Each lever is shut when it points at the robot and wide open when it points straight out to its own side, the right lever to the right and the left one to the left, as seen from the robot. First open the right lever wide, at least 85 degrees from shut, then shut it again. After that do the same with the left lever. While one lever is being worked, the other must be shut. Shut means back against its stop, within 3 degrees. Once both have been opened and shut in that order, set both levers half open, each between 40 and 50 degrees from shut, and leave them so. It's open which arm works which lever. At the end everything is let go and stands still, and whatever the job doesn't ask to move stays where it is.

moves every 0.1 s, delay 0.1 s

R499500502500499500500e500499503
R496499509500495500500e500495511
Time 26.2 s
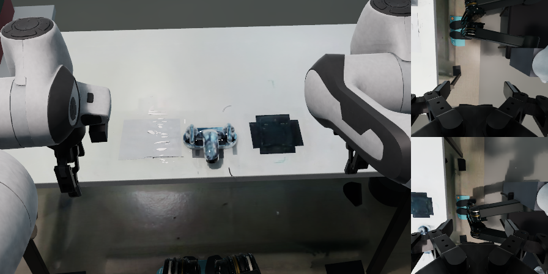C549 R562691407499600503508503400085e573608287 L439694394502600500510500401085e448608276

R492499520500488500500e501489524
R485501534499480499500e501483541
R479505548498474499500e499477560
R472511561497468499500e497474578
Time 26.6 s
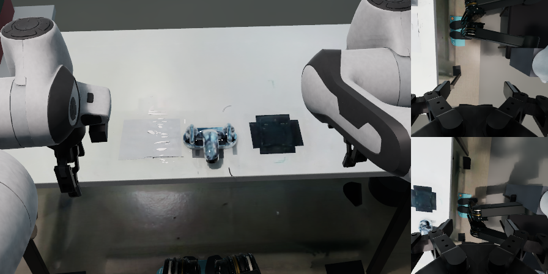C549 R559690413499600505523505403085e573606294 L439694394502600500510500401085e448608276

R466519571496463498500e493475594
R460528579496459498500e488480605
R455537583496456498500e483488613
R450547585496454498500e477498617
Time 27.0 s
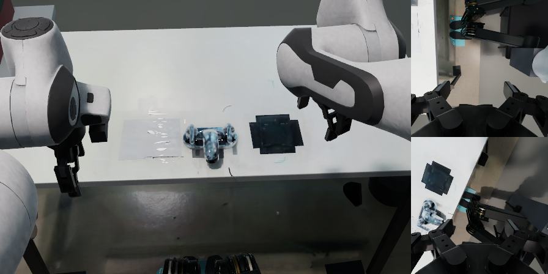C549 R546695435498600505563505422085e570601319 L439694394502600500510500401085e448608276

R446556584496453498500e472509617
R443564580496454498500e468520614
R442570574496455498500e466529607
R443573566497457498500e465537598
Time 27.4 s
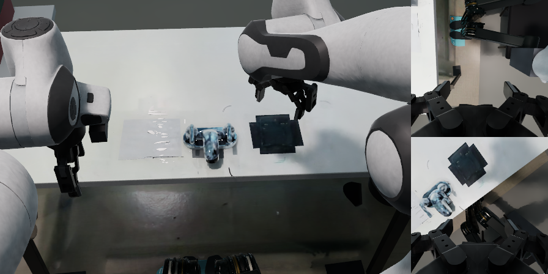C549 R532710453499600503589502454085e563603343 L439694394502600500510500401085e448608276

R447573558497460498500e465542586
R454569549498464498500e467543573
R462561540499469498500e471541560
R471550532499475499500e476536546
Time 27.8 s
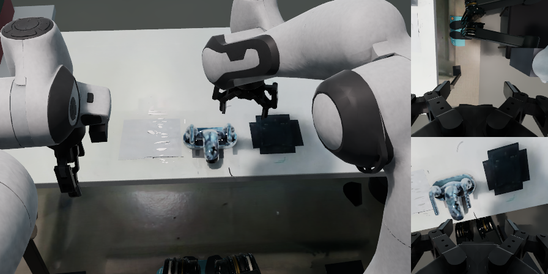C549 R516730465499600500599501490085e555612364 L439694394502600500510500401085e448608276

R481535524500483499500e483527532
R491520517500489499500e490517519
R497509512500494499500
R500503508500496499500
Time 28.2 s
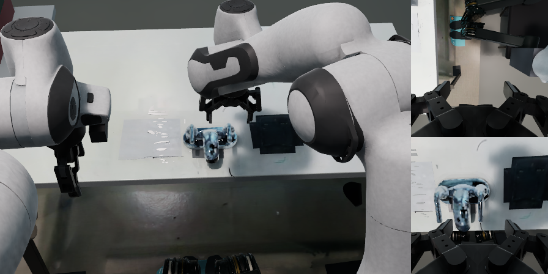C549 R511738470499600500600501503085e551618372 L439694394502600500510500401085e448608276

R501502506
R501503504
R501505502
R501505502
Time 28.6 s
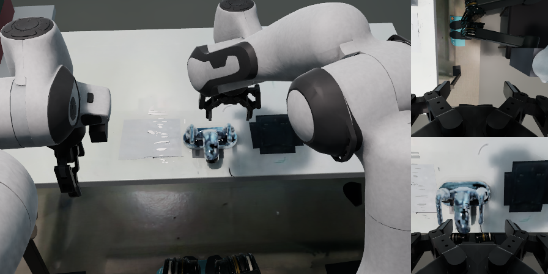C549 R511737471499600500600501503085e550619373 L439694394502600500510500401085e448608276

R501505502
R501505502
R501505502
R501505502
R501505501
R501504501
R501502500
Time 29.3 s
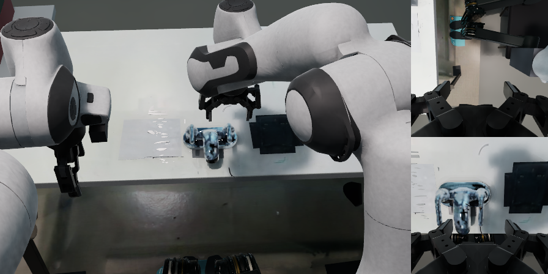C549 R511738471499600500600501505085e550619373 L439694394502600500510500401085e448608276

hold
hold
hold
R503509496499500499460
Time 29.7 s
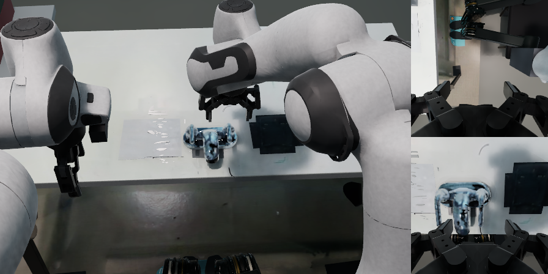C549 R511738471499600500600501505085e550620374 L439694394502600500510500401085e448608276

R506519492500500499460
R507528491500500499460
R507533490501500500460
R505532493501500500470
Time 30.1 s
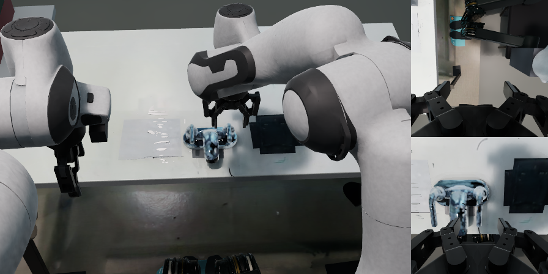C549 R512744470500600498600500505052e549621375 L439694394502600500510500401085e448608276

R503528495502500500480
R502521497502500501489
R501516499
R502511499502497501485
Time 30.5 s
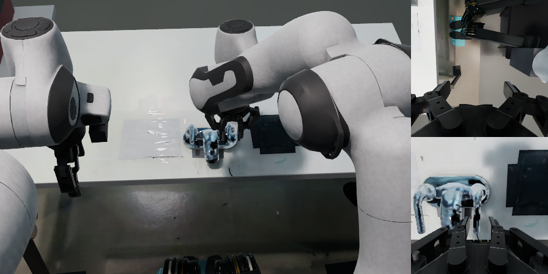C549 R513752469501600498600499505030e548624378 L439694394502600500510500401085e448608276

R502509499502494501485
R507506500502486501489
R511504502502480501500
R516503503502475501500
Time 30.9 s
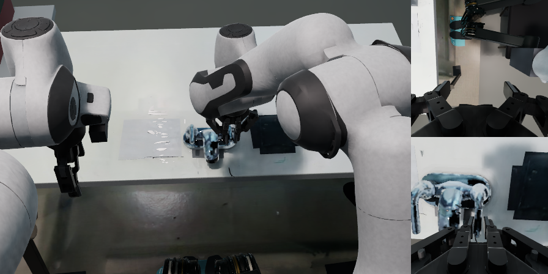C549 R513753469501600498598499520017e549624379 L439694394502600500510500401085e448608276

R519503505502473501500
R520503506502473502500
R518502507502472502500
R515502509502472502500
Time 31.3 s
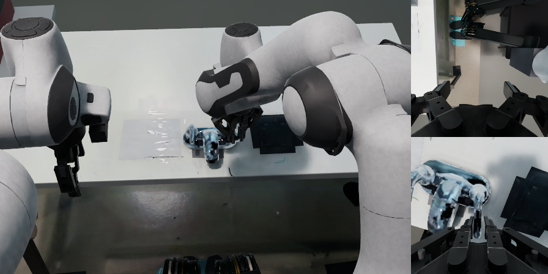C549 R518753471501600498590500544017e551625379 L439694394502600500510500401085e448608276

R513502509502472501500
R512502510501472501500
R512502512501472501500
R511502513501472501500
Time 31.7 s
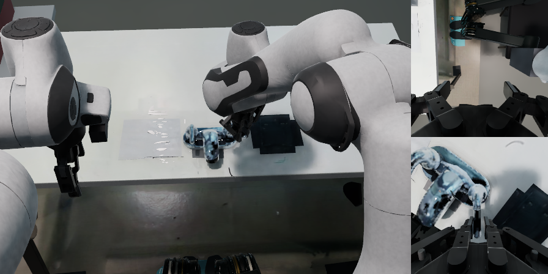C549 R520753473501600499573500568017e554625381 L439694394502600500510500401085e448608276

R510502514501472501500
R509502515500472501500
R508502516500472501500
R507502517500472501500
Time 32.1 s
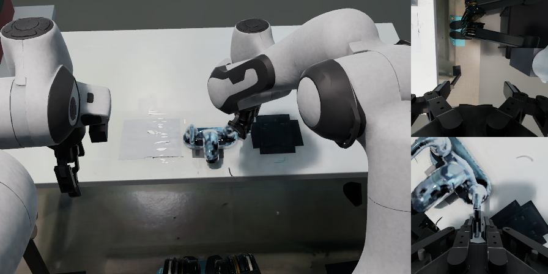C549 R522753476501600499547500588017e557626383 L439694394502600500510500401085e448608276

R506502517500472501500
R504502518500472501500
R503502519500472501500
R501502519500472501500
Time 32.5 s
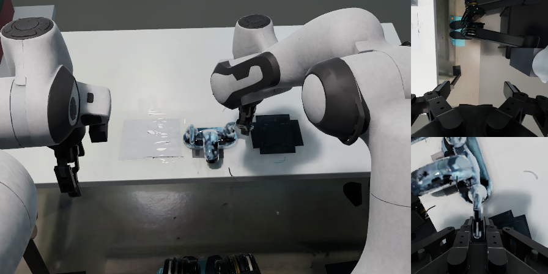C549 R523753479502600499523501597017e559628385 L439694394502600500510500401085e448608276

R500502520501472502500
R498502518501475502500
R498502516501479502500
R498502510501486502500
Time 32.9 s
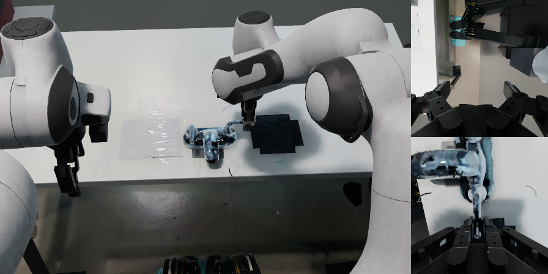C549 R523753482502600499496501600017e560630387 L439694394502600500510500401085e448608276

R499502504501492502500
R500502500501497502500
R500502496
R498501496
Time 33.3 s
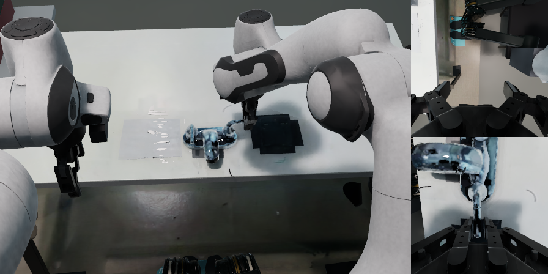C549 R524754483502600499491501600017e561631388 L439694394502600500510500401085e448608276

R497500496
R497500496
R497500496
R498499497
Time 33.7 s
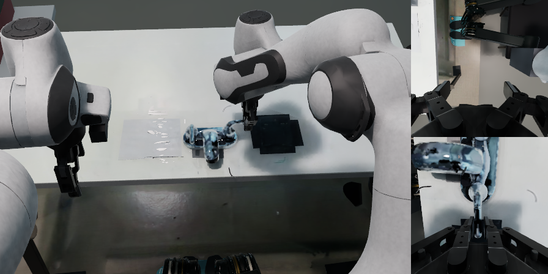C549 R524754482501600499490501600017e561631388 L439694394502600500510500401085e448608276

R499499498
R499499498
R499499498
R498499498
R498499498
R498499498
R499499498
R499499498
R499499498
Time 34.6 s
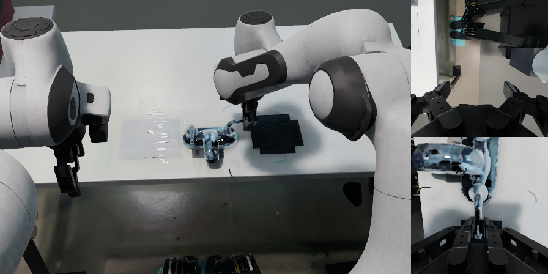C549 R523754482500600499490501600017e562631388 L439694394502600500510500401085e448608276

R500498498
R500498498
R500497498
R500497498
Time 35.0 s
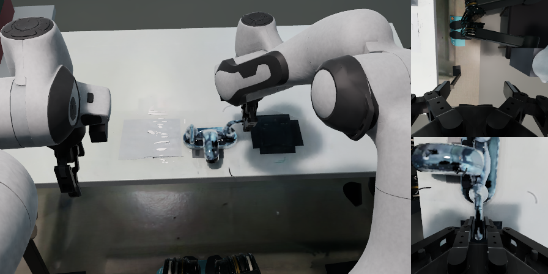C549 R523755482500600500490500600017e562631388 L439694394502600500510500401085e448608276

R500497492500508500500
R500497486500517500500
R498496481500524499500
R497495477500528499500
R496495476499530499500
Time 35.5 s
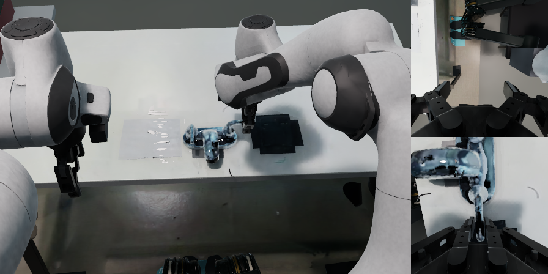C549 R523755480500600501507499600017e562630387 L439694394502600500510500401085e448608276

R494495476499531500500
R492495478499531500500
R490495480499531500500
R489495481499531500500
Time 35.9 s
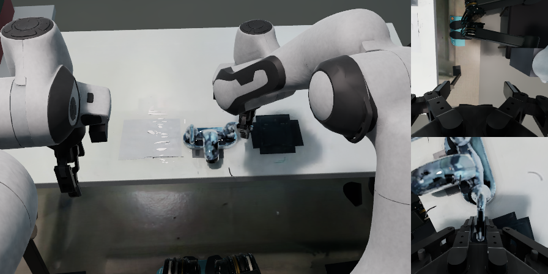C549 R522755475500600500539500592017e559627384 L439694394502600500510500401085e448608276

R487495482499531500500
R486495483499532500500
R484495484500532500500
R483495485500531500500
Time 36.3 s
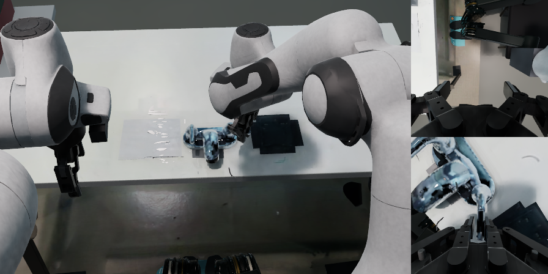C549 R520755473501600500564500577017e557626382 L439694394502600500510500401085e448608276

R482495486500531501500
R480495487500531501500
R479495489500531501500
R478495491500531501500
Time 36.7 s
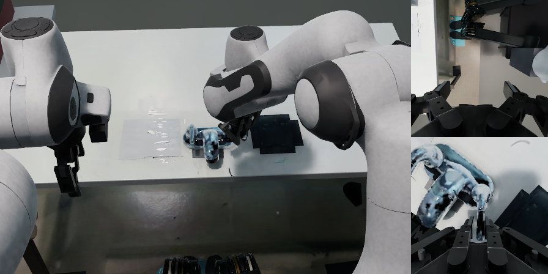C549 R518755471501600500581499558017e554625381 L439694394502600500510500401085e448608276

R477495492500531501500
R477495494500531501500
R476495496500531501500
R477495498500531501500
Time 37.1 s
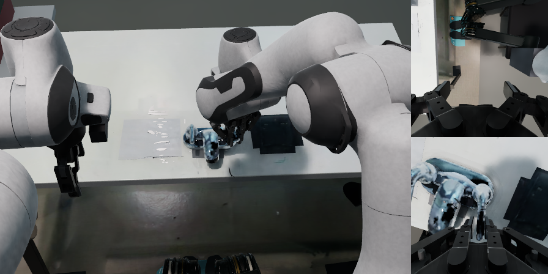C549 R514755469501600499595499532017e551625380 L439694394502600500510500401085e448608276

R477495500500531501500
R479495502500525501500
R480495503500519501500
R483495503500512501500
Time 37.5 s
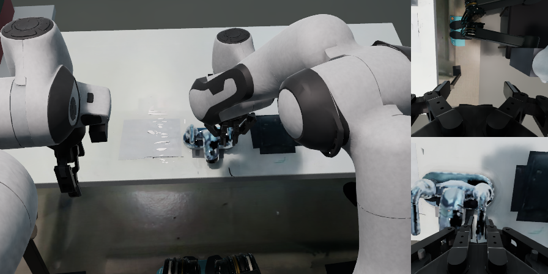C549 R511755468501600500600499508017e548625379 L439694394502600500510500401085e448608276

R485496503500508501500
R488496503500505501500
R491496502500504501500
R494496501500503501500
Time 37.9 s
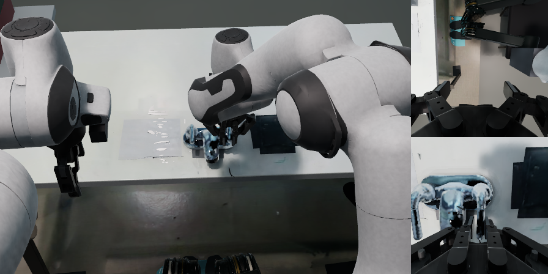C549 R511755468501600500600499505017e548625379 L439694394502600500510500401085e448608276

R497496501500503501500
R500496500500503501500
R501496500500503501500
R501496500500503501500
R500496500500503501500
R499496499
R499496499
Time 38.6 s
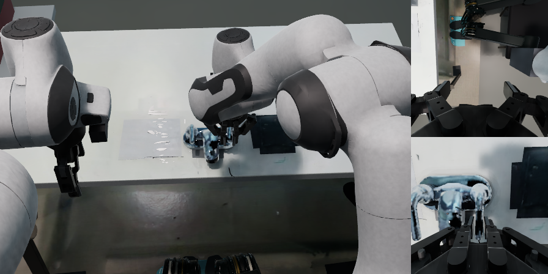C549 R512755469501600500600499504017e548625379 L439694394502600500510500401085e448608276

R499496499
R499495499
R499495500
R499495500
R498495499
R498495499
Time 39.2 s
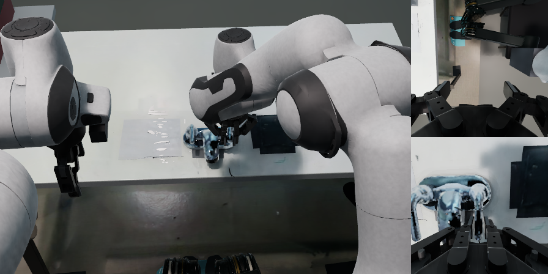C549 R512755469501600500600499503017e548625379 L439694394502600500510500401085e448608276

R498495499
R498495499
R498495499
R498496499
R499497499
hold
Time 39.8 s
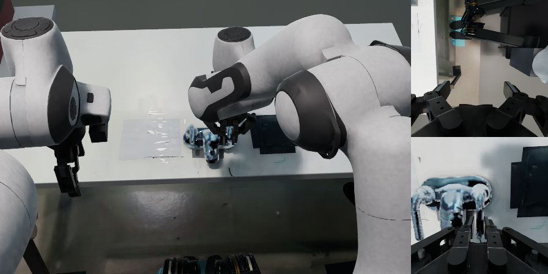C549 R511754469500600500600500502017e548625378 L439694394502600500510500401085e448608276

hold
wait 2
R500489499499500500506
R500477499499500500506
R499467499
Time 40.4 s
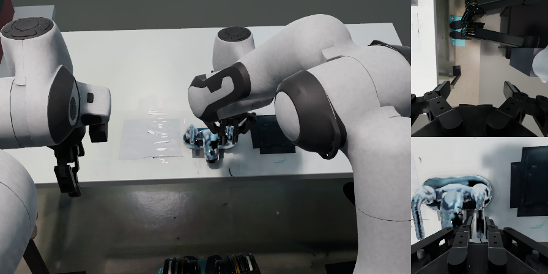C549 R511752469500600500600500501023e548623377 L439694394502600500510500401085e448608276

R498462498
R488467497499499500509
R478474497499499500509
R466485496498499499506
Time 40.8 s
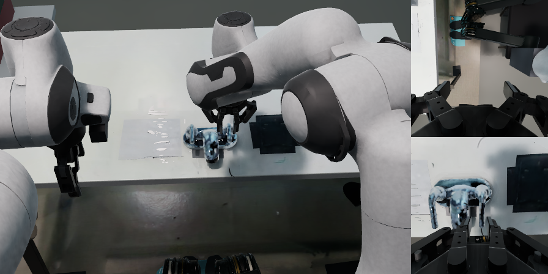C549 R509742469499600501600501502032e548620373 L439694394502600500510500401085e448608276

R457493497498499499500
R464499500
R463504503
R462509506
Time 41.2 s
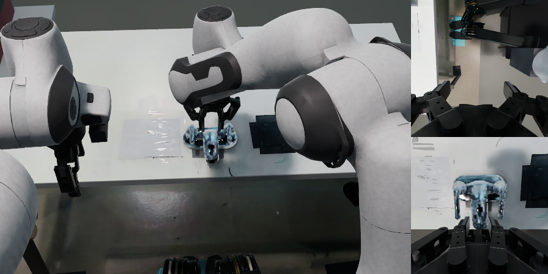C549 R498739466499600501600501504032e545620372 L439694394502600500510500401085e448608276

R465515507498500499500
R467520508
R478525509
R487528510499500498500
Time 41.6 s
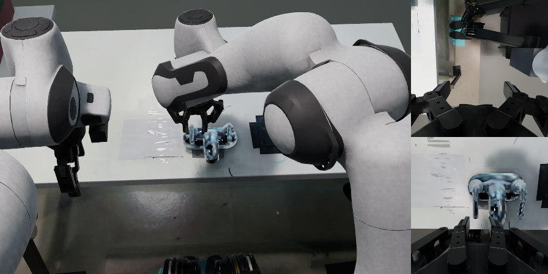C549 R488743465499600500600501505032e542623373 L439694394502600500510500401085e448608276

R494528510
R496528511
R496524512
R496521512
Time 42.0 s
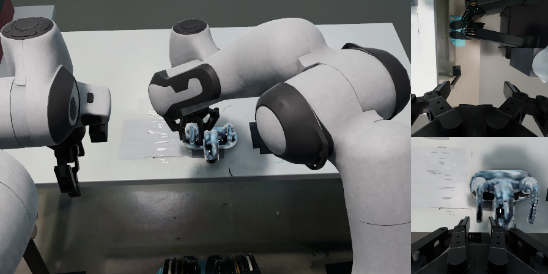C549 R488748464500600499600501505032e540626376 L439694394502600500510500401085e448608276

R495517512501503499485
R494515512501506499485
R490512513501514499489
R486509514501521499500
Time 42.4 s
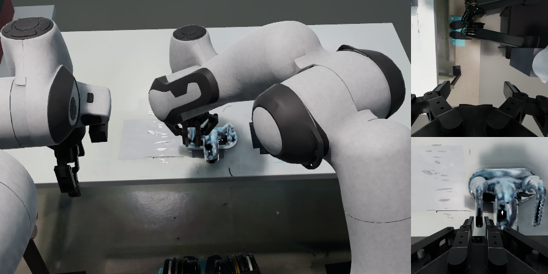C549 R488751465500600499600500500017e539627377 L439694394502600500510500401085e448608276

R482508515501525499500
R478507516501527500500
R477507517500528500500
R478506519500529500500
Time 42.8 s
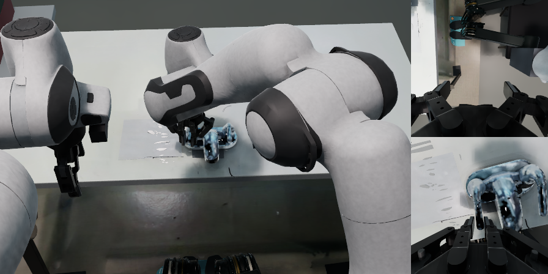C549 R485752465500600500597500474017e536629377 L439694394502600500510500401085e448608276

R480506521500529500500
R482506523500529500500
R483506524500529499500
R485506525500530499500
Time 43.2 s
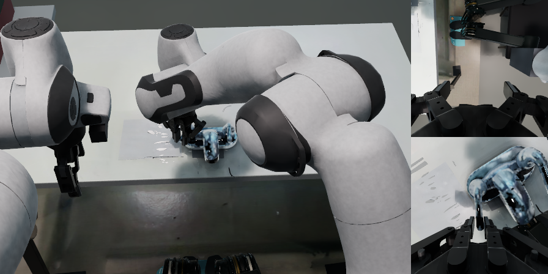C549 R481752468499600499583500444017e533632377 L439694394502600500510500401085e448608276

R486506526501530499500
R487506527501529499500
R489506527501529499500
R490507527500529499500
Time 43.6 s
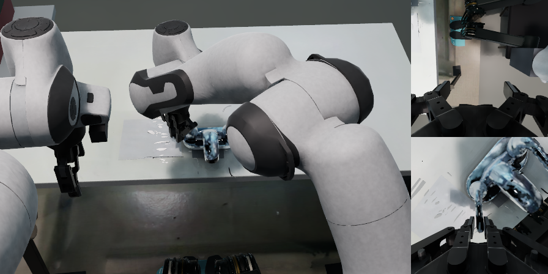C549 R478752471499600499565500424017e530635378 L439694394502600500510500401085e448608276

R492507528500529499500
R494507528500529499500
R496507529501529498500
R498507529501530498500
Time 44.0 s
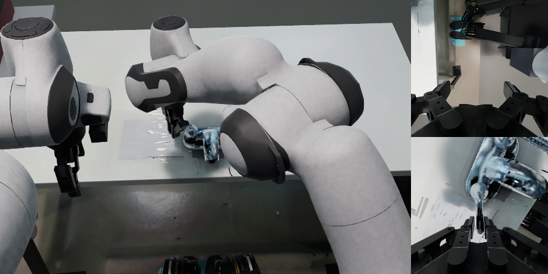C549 R476752474498600499541500409017e528638379 L439694394502600500510500401085e448608276

R499507528500530498500
R500507527500529498500
R502507525500525498500
R503507523501522498500
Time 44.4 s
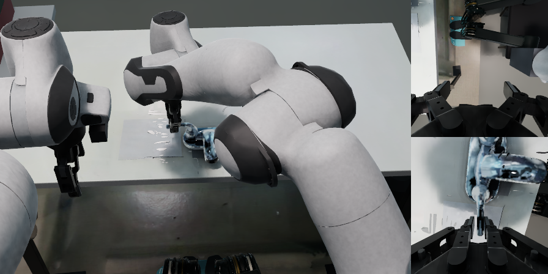C549 R476752479498600499510499401017e526642380 L439694394502600500510500401085e448608276

R502507516501515498500
R501507511501508498500
R501507506501504498500
R500507503501502498500
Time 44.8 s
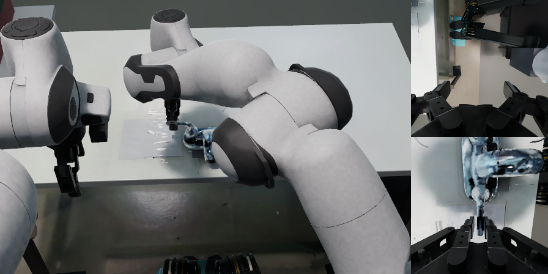C549 R476752479498600499502499400017e525643381 L439694394502600500510500401085e448608276

R500507500
R499507499
R499507499
R500507500
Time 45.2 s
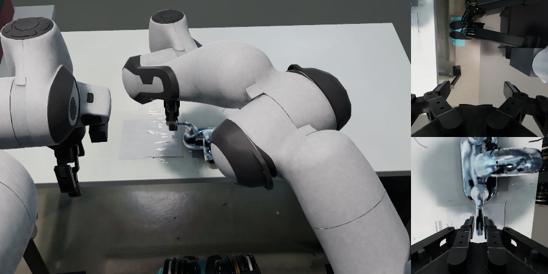C549 R476752479499600500501500400017e525643380 L439694394502600500510500401085e448608276

R501506501
R502506502
R501505502
R501504502
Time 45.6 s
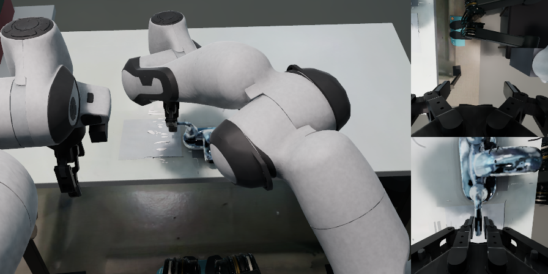C549 R476752479499600500500500400017e525643380 L439694394502600500510500401085e448608276

R500504502
R500503502
R500503502
R500503502
R499503502
R499503502
R499502502
R499502502
R499501502
R500501502
R500501502
R500501502
R500501502
R500500502
R500500502
R499500502
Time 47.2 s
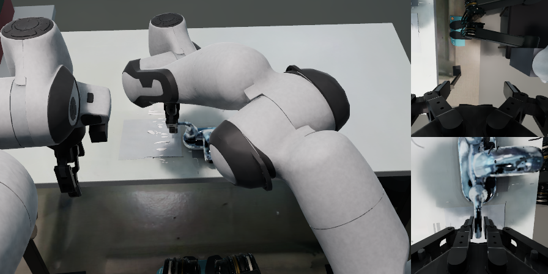C549 R476753479500600500500500400017e525643380 L439694394502600500510500401085e448608276

R499500502
R500500496500492500500
R500500490500483500500
R502500484500476500500
R504499479499472500500
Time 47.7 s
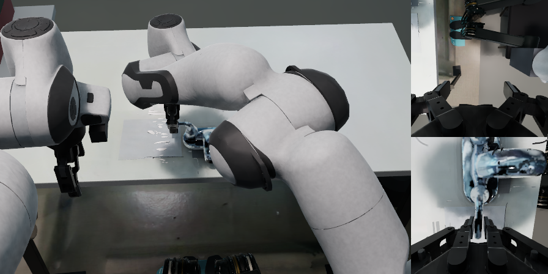C549 R476754479501600501511501401017e525643380 L439694394502600500510500401085e448608276

R507496476498471501500
R508495474497470501500
R510495474497469501500
R512495475497469501500
